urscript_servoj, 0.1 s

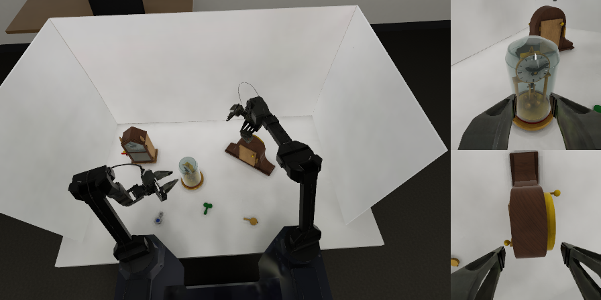R joints 15 25 -15 -1 80 -37, 457 -167 208, -1 -1 -100, 80 -60 0, 66. L joints 18 20 60 77 -74 -9, 313 193 132, 54 -80 -26, -83 -55 -2, 39. Camera -163 -31 1092, 53 -1 -85, -6 -100 -2
servoj([0.2679, 0.4386, -0.2588, -0.0176, 1.3937, -0.6431]) # right
rq_move(1) # right
servoj([0.3180, 0.3537, 1.0417, 1.3424, -1.2859, -0.1517]) # left
rq_move(106) # left

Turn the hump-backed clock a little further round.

servoj([0.2692, 0.4489, -0.2266, -0.0184, 1.3657, -0.6442]) # right
